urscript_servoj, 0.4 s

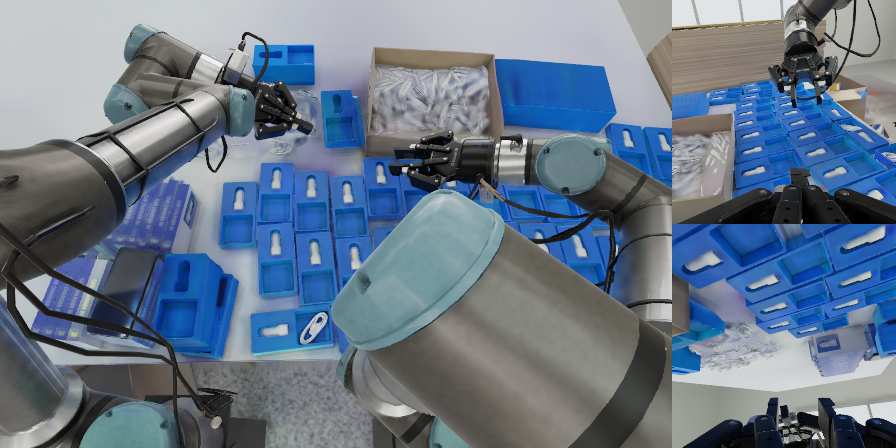R joints 47 -92 122 -75 -33 -133, 459 -166 230, 28 88 -38, -93 35 12, 36. L joints 79 -68 102 -118 -155 -79, 536 6 232, -23 -88 -42, -96 28 -7, 0. Camera 24 -38 849, 44 -2 -90, -1 -100 1
servoj([0.8282, -1.5992, 2.1258, -1.3048, -0.5729, -2.3260]) # right
rq_move(149) # right
servoj([1.3701, -1.1925, 1.7875, -2.0589, -2.7133, -1.3735]) # left
rq_move(255) # left

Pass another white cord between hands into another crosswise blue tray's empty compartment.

servoj([0.9310, -1.5357, 2.1406, -1.3906, -0.4400, -2.4043]) # right
servoj([1.2644, -1.1436, 1.8500, -2.2640, -2.8379, -1.5572]) # left
rq_move(254) # left
